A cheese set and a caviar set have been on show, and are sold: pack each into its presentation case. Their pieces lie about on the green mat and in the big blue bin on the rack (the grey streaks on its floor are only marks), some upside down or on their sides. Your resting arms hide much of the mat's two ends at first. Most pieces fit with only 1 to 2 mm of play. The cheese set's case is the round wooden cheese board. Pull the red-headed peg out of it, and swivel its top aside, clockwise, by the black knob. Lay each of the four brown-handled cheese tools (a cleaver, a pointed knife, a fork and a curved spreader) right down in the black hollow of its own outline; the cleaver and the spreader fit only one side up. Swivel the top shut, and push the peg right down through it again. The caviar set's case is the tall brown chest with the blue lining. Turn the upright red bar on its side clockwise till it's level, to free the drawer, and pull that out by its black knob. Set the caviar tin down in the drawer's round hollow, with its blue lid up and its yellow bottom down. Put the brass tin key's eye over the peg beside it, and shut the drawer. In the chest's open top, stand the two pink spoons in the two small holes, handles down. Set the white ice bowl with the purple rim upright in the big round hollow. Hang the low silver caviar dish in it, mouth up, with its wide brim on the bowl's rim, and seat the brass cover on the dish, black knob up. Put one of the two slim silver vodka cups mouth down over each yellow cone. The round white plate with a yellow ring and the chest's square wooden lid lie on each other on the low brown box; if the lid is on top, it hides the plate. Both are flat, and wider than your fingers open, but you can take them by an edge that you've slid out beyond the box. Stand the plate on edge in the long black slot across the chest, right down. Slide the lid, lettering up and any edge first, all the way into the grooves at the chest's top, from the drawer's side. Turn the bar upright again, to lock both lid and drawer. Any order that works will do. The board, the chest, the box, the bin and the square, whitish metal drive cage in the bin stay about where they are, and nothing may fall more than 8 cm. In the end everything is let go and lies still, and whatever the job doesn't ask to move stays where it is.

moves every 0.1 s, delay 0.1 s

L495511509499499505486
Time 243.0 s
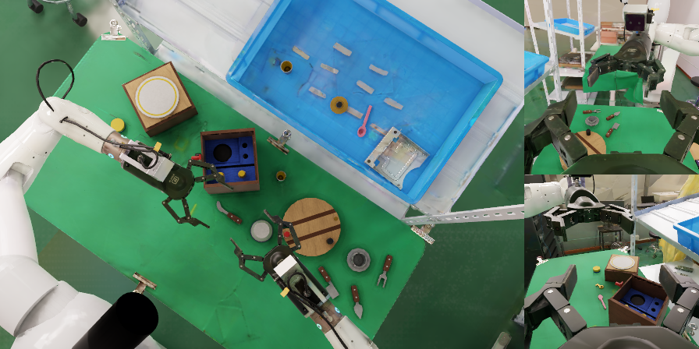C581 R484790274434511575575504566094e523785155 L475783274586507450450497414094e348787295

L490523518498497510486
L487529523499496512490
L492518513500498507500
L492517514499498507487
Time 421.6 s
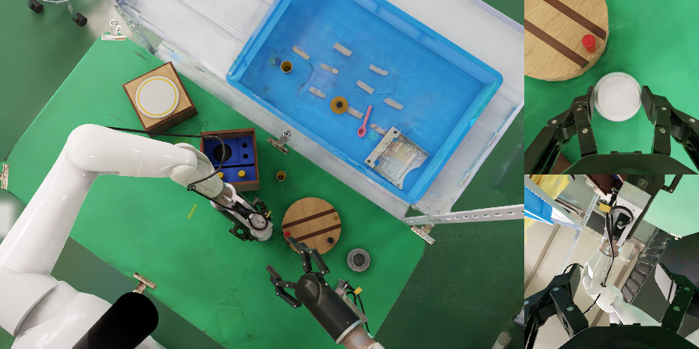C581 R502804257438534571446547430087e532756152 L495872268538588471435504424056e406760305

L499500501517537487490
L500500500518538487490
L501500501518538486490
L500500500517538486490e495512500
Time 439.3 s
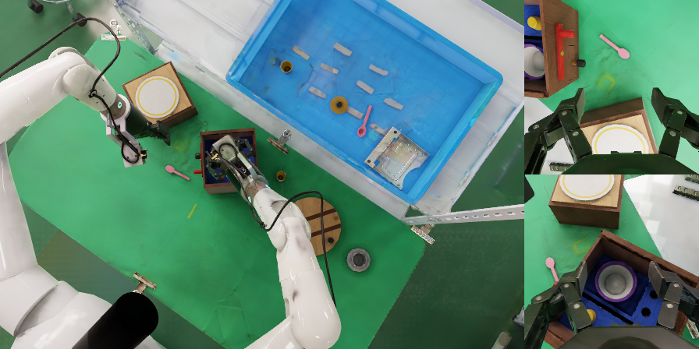C581 R464845329458569559582502557073e521762217 L421841324516598490402514485078e366727308

R521489482499500502513
R529486478498500503509
R519491487
R519496487499502502500
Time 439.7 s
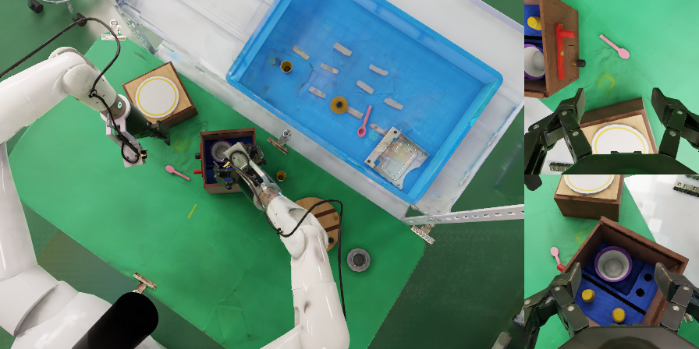C581 R471842323456569557581504558085e525761211 L421841324516598490402514485078e366727308

R523497481
R530497476499503502500
R518499485499502502500
R518503485499502502500
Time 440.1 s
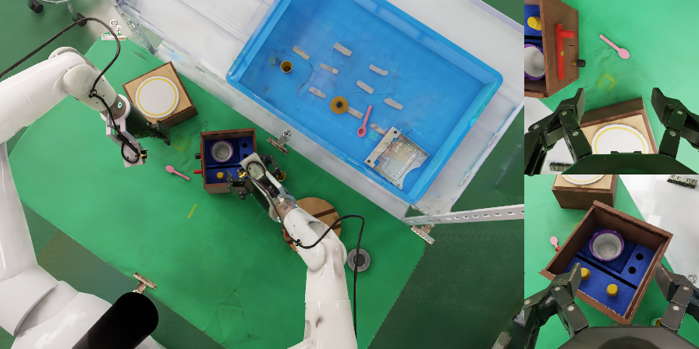C581 R480840316455569557582506556085e529761204 L421841324516598490402514485078e366727308

R522506480498503502500
R530509475497505502500
R518505486499503501500
R518507486499503501500
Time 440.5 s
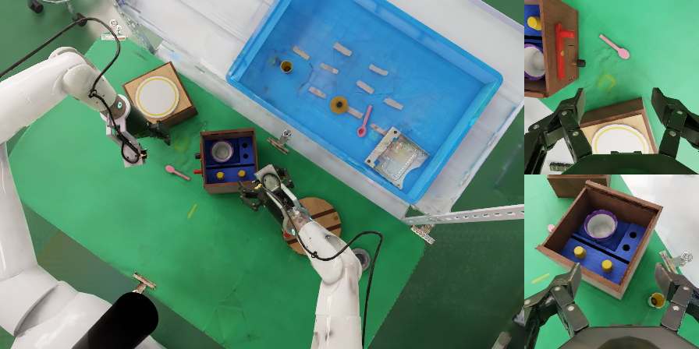C581 R489842308456569557584509553085e531762197 L421841324516598490402514485078e366727308

R521509482499504502500
R528513476498505502500
R518509485499503501500
R517508486499504501500
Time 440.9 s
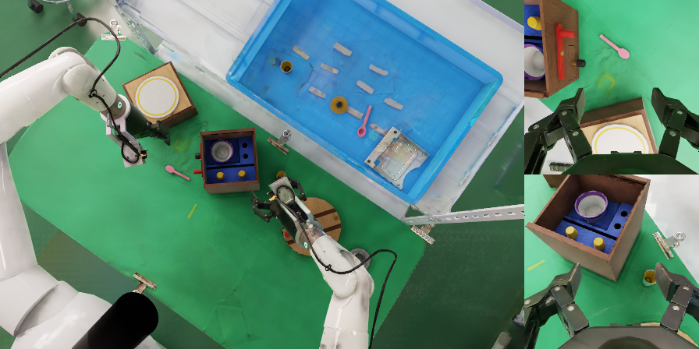C581 R497846302458570558586511550085e533763190 L421841324516598490402514485078e366727308

R521509482499505501500
R529513477499506501500
R518508486500504501500
R517509485499505501500
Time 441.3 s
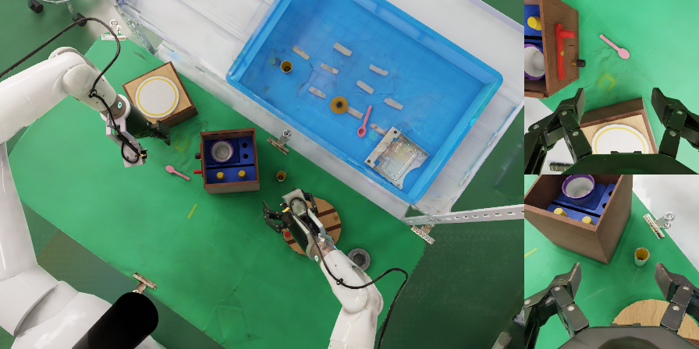C581 R506850295461570560589512544085e533765183 L421841324516598490402514485078e366727308

R521509482500505501500
R529513477500506501500
R518509485499505501500
R516509484499505500500
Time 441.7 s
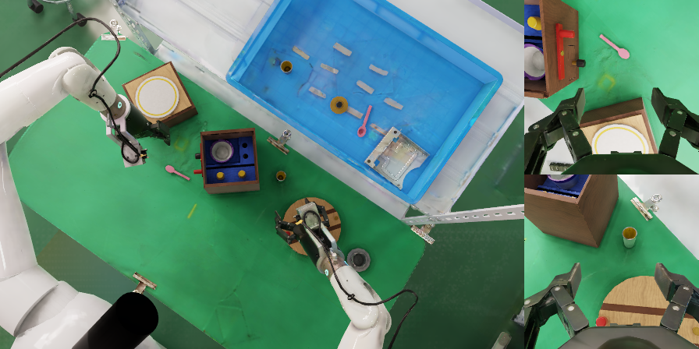C581 R514853288464570562591513539085e534766176 L421841324516598490402514485078e366727308

R522509482500506500500
R530514476500508500500e496509476
R519509486500505500500e497507485
R517511483499505500500
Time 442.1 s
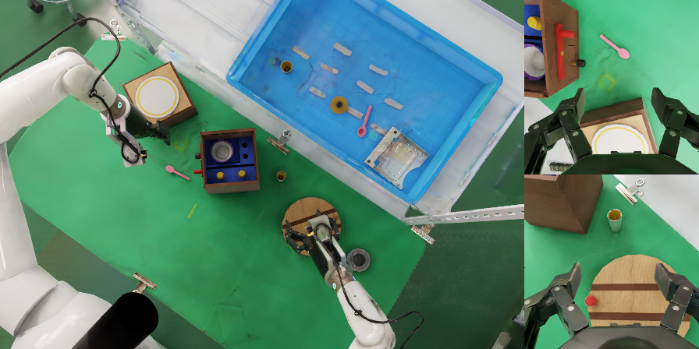C581 R522857281469570565594513531085e533768169 L421841324516598490402514485078e366727308

R521510481500506500500
R529513476500508499500
R519509485500506500500
R518509484500506500500
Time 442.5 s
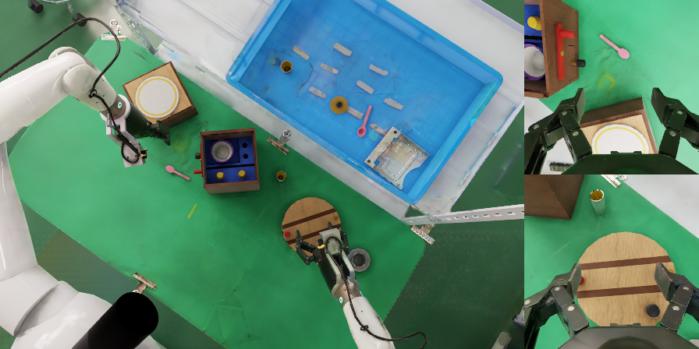C581 R531861274474570566596512524085e532769162 L421841324516598490402514485078e366727308

R523510482501507499500
R529514475500509498500
R518509484500506499500
R517509485500505499500
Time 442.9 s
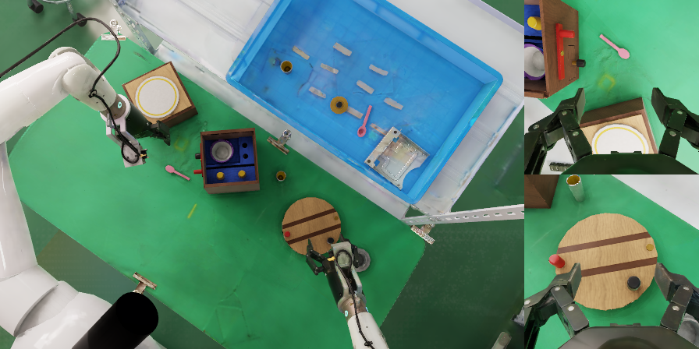C581 R539864267482570569598511516085e530770156 L421841324516598490402514485078e366727308

R523510482500507499500
R530514475500510499500
R518509484500506499500
R518510483499506499500
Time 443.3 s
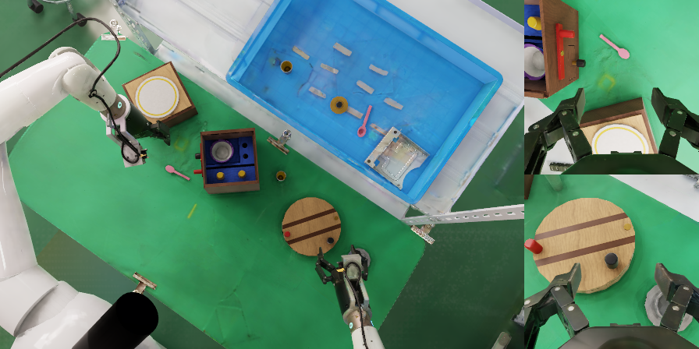C581 R548868261489570571599509507085e529770151 L421841324516598490402514485078e366727308

R523510481500507498500
R527513477500509497500
R518510483499506498500
R513508486499505499500
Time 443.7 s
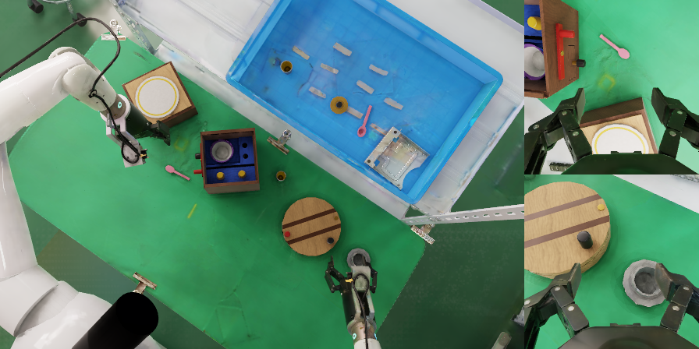C581 R556872254498570571600506498085e527770147 L421841324516598490402514485078e366727308

R514506488500505498500
R514507488500504498500
R511506490500503499500
R509505492500503500500
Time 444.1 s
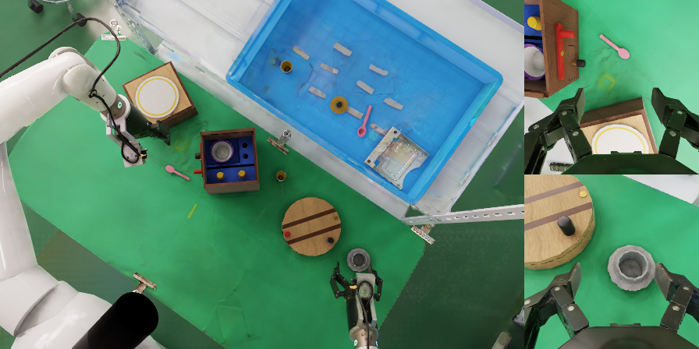C581 R562874249503570571600503492085e526771144 L421841324516598490402514485078e366727308

R505504494500503500500
R506503495
R506503495500502499500
R506503495
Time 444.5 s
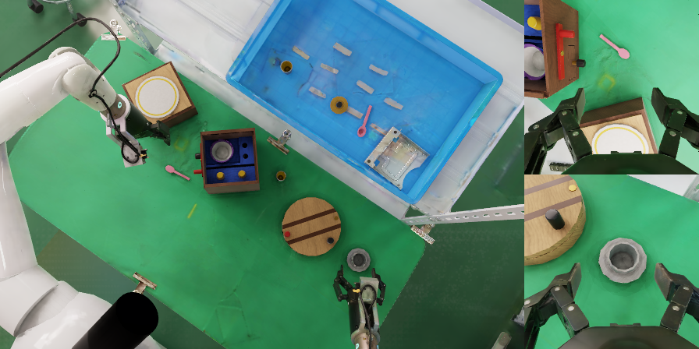C581 R564875247506570571599503489085e525771143 L421841324516598490402514485078e366727308

R505503495500502499500
R504502496
R501502498
R502501499
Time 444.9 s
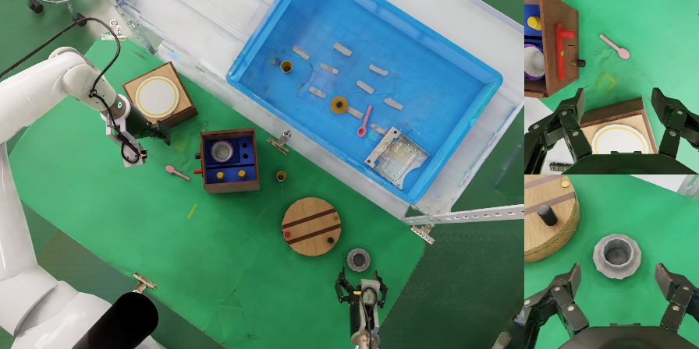C581 R565876246508570571599502488085e525771143 L421841324516598490402514485078e366727308

hold
hold
hold
hold
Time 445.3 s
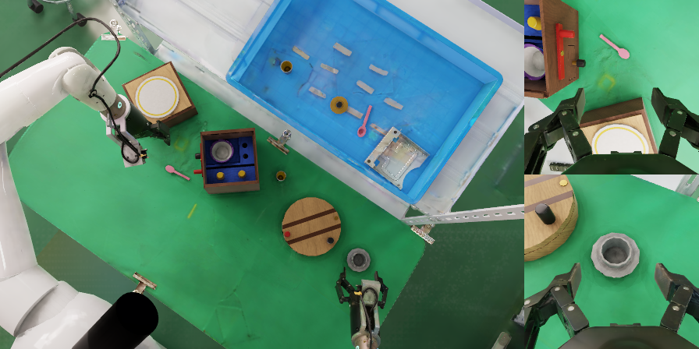C581 R566876245508570571599501487085e525772143 L421841324516598490402514485078e366727308

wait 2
R500508508
R500517517499500501500
R499518521
R499514521
R499509513
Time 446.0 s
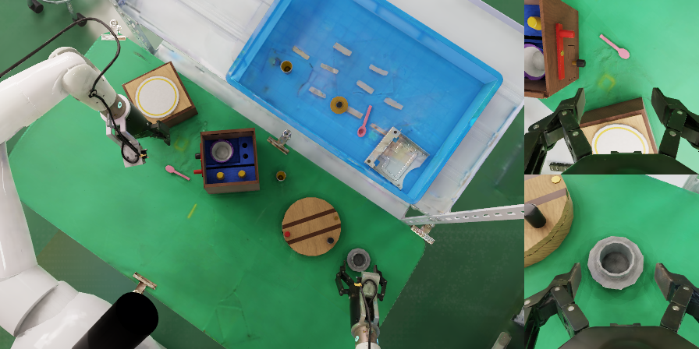C581 R567882251508571570599502487085e525776148 L421841324516598490402514485078e366727308

R498503506500500500468
R499500502500500500468
R501499500500500499477
R502500499500500499487
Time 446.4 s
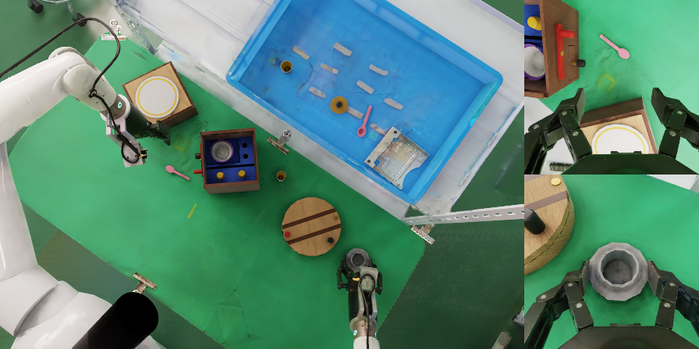C581 R566883253508571570599502487068e525778151 L421841324516598490402514485078e366727308

R501500499500500500487
R501500499500500500487
R500484500
R500468501
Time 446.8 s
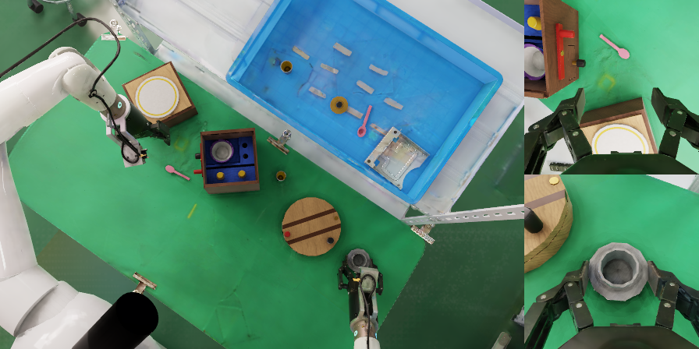C581 R566883253507571570599503487068e526777150 L421841324516598490402514485078e366727308

R506473500
R508489498
R502499498
hold
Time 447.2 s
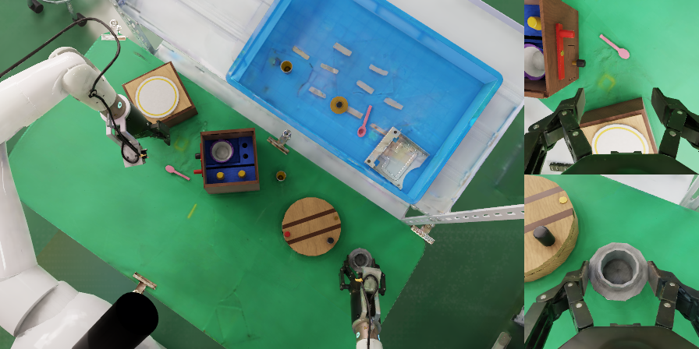C581 R566875253508570571599502487068e527772148 L421841324516598490402514485078e366727308

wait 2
R484487512502497504490
R468474525505493507490
R461465533507491508490
R461465533507492508490
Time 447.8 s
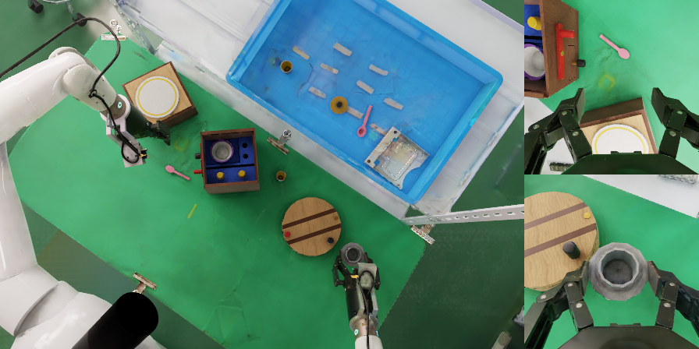C581 R558869259499568573599509493068e528771149 L421841324516598490402514485078e366727308

R461465533506492507490
R460465534506492507490
R460466533506492507490
R459467532506491507490
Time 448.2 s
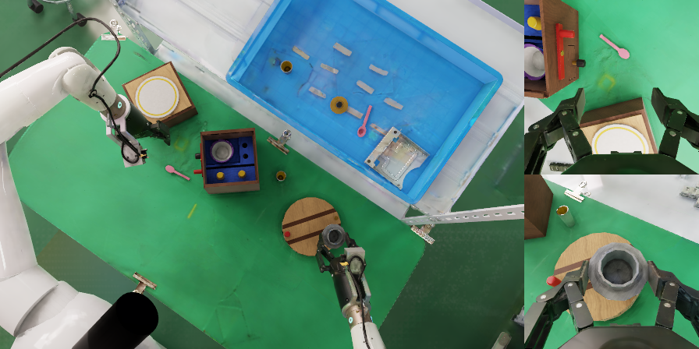C581 R542856271484561578598519505068e529770152 L421841324516598490402514485078e366727308

R458466533505491506490
R459465534505492506490
R464472529504493504490
R469480524503493503490
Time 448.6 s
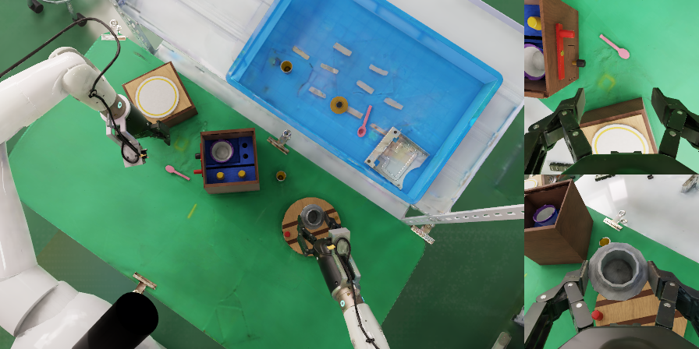C581 R526843283471554579595527517068e531770158 L421841324516598490402514485078e366727308

R471484522502493502490
R480488516501496501490
R479491516500495500490
R476494520499494499490
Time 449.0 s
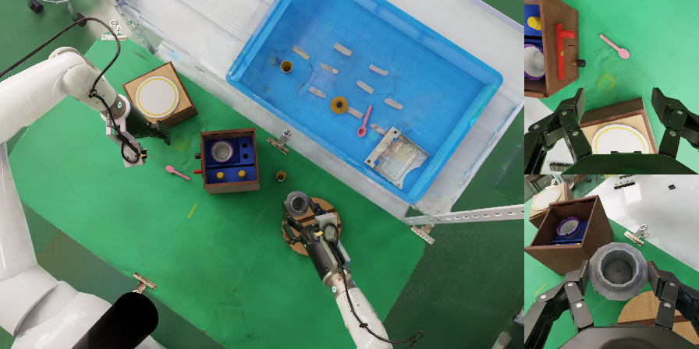C581 R516838290464552577593529524068e532769165 L421841324516598490402514485078e366727308

R469491524500492499490
R478493517500494499490
R478497517499495498490
R474501520498494496490
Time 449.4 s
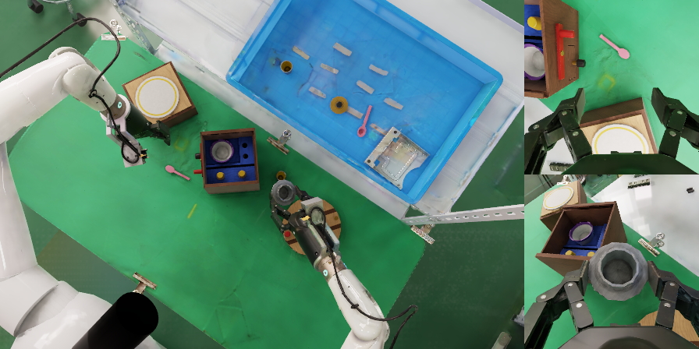C581 R507836297458554573591529530068e533768173 L421841324516598490402514485078e366727308

R468499525498491495490
R479498518499494496490
R478499518499495496490e497500524
R474503520498494495490e496499529
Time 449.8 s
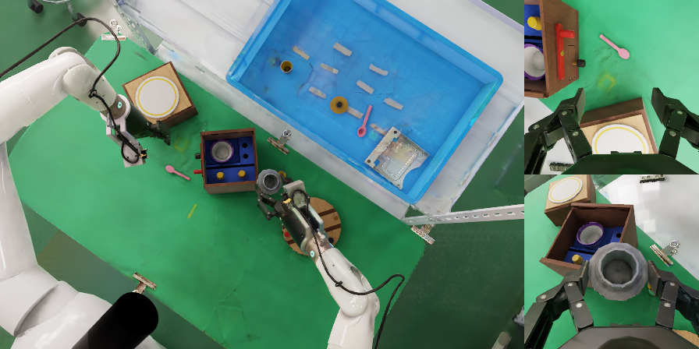C581 R498837305456559568590525537068e533766183 L421841324516598490402514485078e366727308

R466502524498492494490
R476500517499494496490
R478499518500495495490
R475503520500495494490
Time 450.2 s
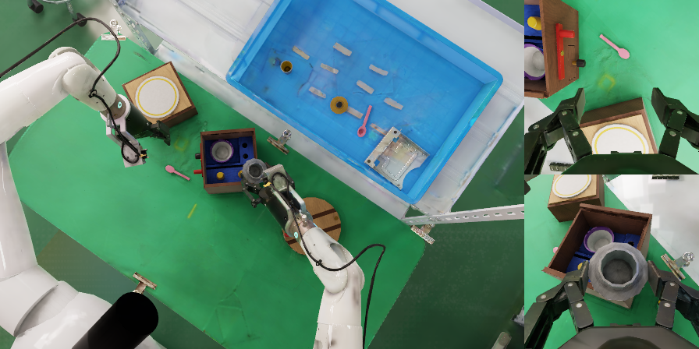C581 R488839312455563563588520543068e531765194 L421841324516598490402514485078e366727308

R467502524500494493490
R477500517500496495490
R477499518501495495490
R475502521501496494490
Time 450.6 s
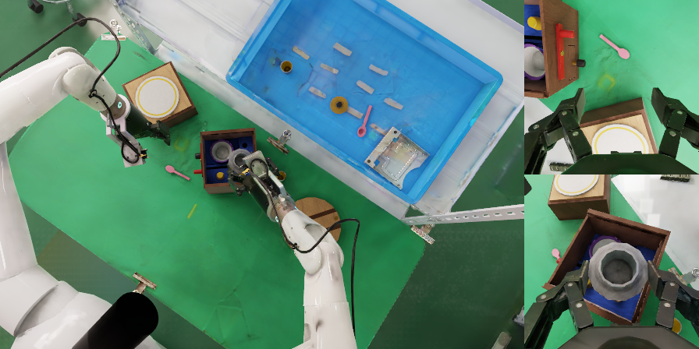C581 R478840319457567560587514548068e528762205 L421841324516598490402514485078e366727308

R468502524502495493490
R476500517502496495490
R481509514501497496490
R484517513501498496490
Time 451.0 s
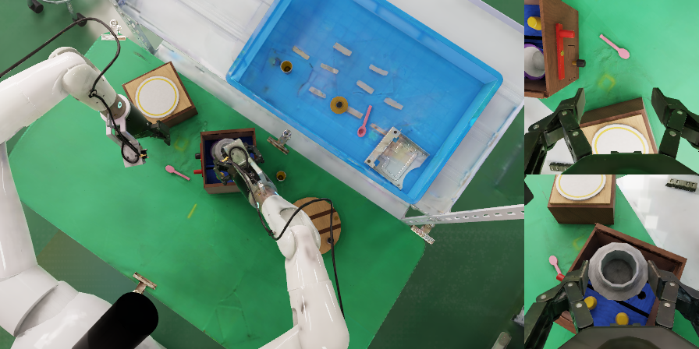C581 R470842326459570559585506552068e524761214 L421841324516598490402514485078e366727308

R481519512501498496490
R487512507
R493511503
R499513501
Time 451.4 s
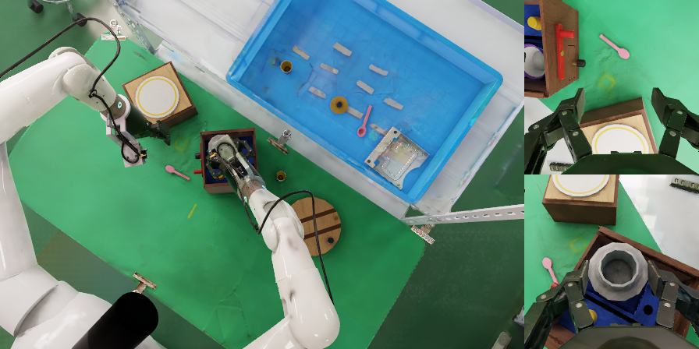C581 R465848330461571559585502553068e520763218 L421841324516598490402514485078e366727308

R499515499
R498511500
R498509501
R499508501e497511500
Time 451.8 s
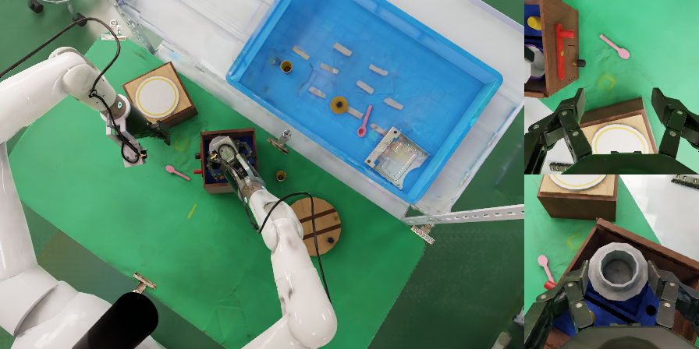C581 R465853330461571559585502553068e519766219 L421841324516598490402514485078e366727308

R498508500
R498509499
R498508499
R499503501
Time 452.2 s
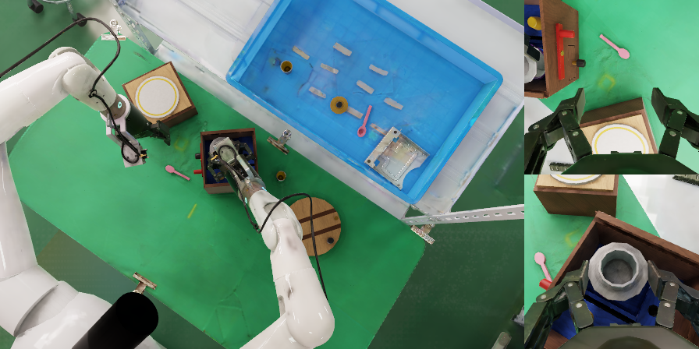C581 R465856329461571559585502553068e518769218 L421841324516598490402514485078e366727308

R498500501
R498499501
R498500500
R498500500
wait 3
R498502501
R498505501
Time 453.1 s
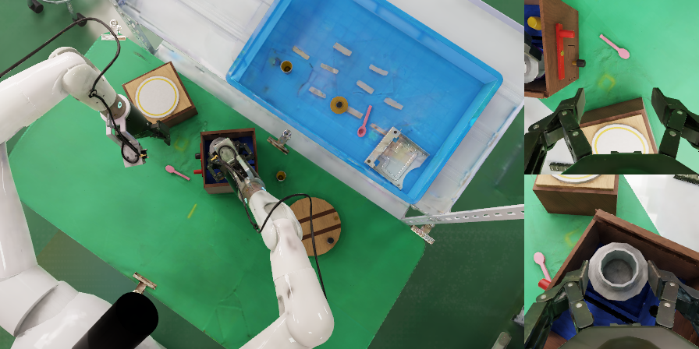C581 R464857330461571559585502553068e518770218 L421841324516598490402514485078e366727308

R499506500
R500506500
R501507500
R501507500
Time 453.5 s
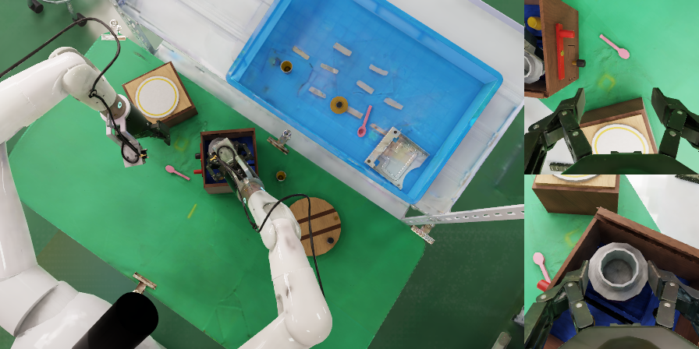C581 R464859330461571559585502553068e517771219 L421841324516598490402514485078e366727308

R500506500
R500505499
R499506498
R499508497
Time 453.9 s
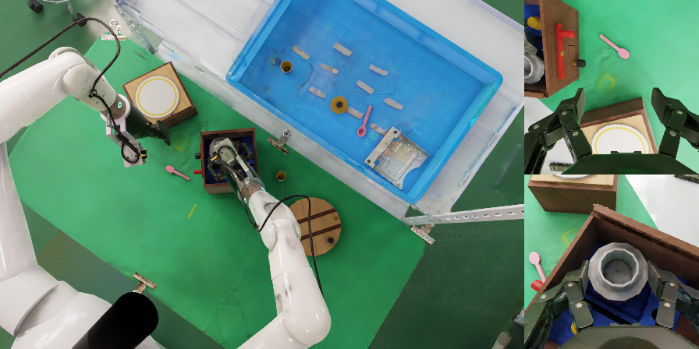C581 R464860331461570560585501553068e517772219 L421841324516598490402514485078e366727308

R500500500500500500490
R500500500
hold
hold
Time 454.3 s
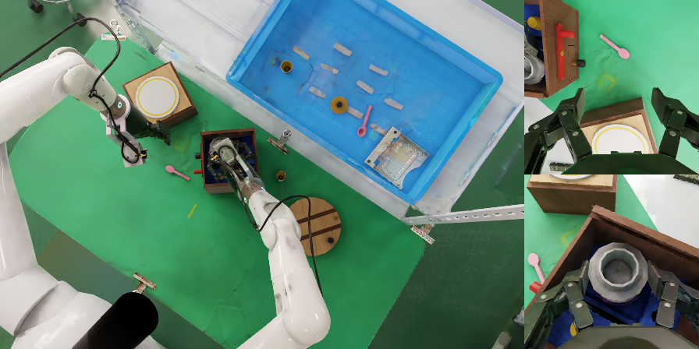C581 R464860331461570560585501553068e517773219 L421841324516598490402514485078e366727308

hold
R500501496
R500502493499499500490
R501504493
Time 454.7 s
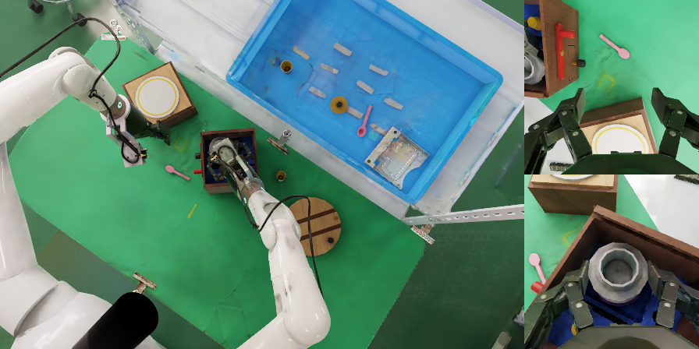C581 R464860331461570560585502553068e517773218 L421841324516598490402514485078e366727308

R502505495
R503505496
R503505497
R502505498
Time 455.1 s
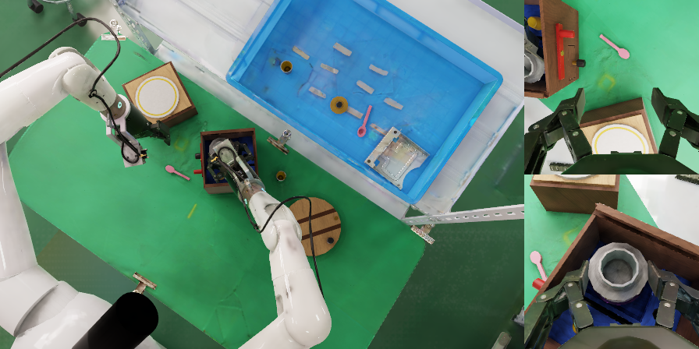C581 R464860330461570560584501554068e517773218 L421841324516598490402514485078e366727308

R501505498
R499505498
R498505497
R498505497
